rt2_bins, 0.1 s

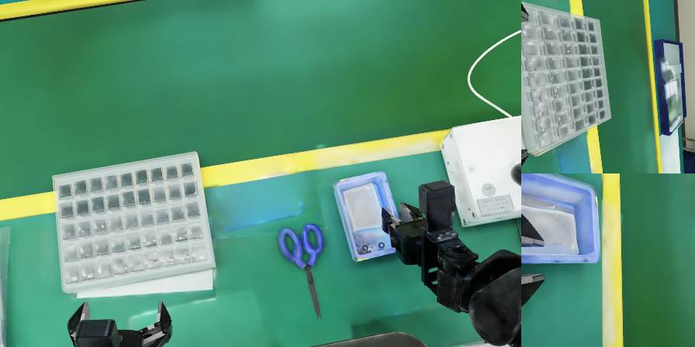R 351 -246 46, 66 13 -74, 7 -99 -11, 29. L 265 227 164, 82 -12 -56, -16 -99 -2, 107. Camera 149 36 1118, 28 -5 -96, -17 -99 0

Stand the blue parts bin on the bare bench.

0 126 128 130 128 128 128 184 128 128 128 128 128 128 0
